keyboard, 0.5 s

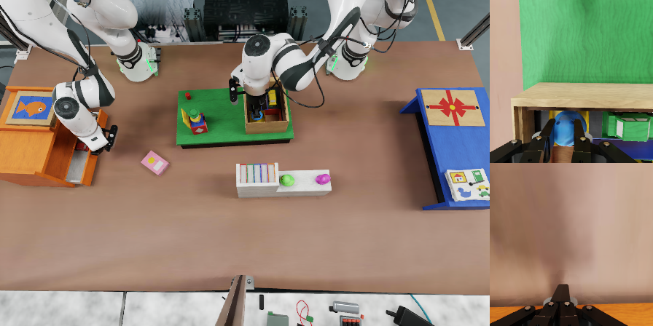R -639 1006 413, -20 98 0, -6 -1 -100, 0. L 30 880 510, 0 100 0, -6 0 100, 24. Camera 1049, -1 95 32, 100 1 0

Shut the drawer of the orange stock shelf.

R> a31 w1 x1 L> x24
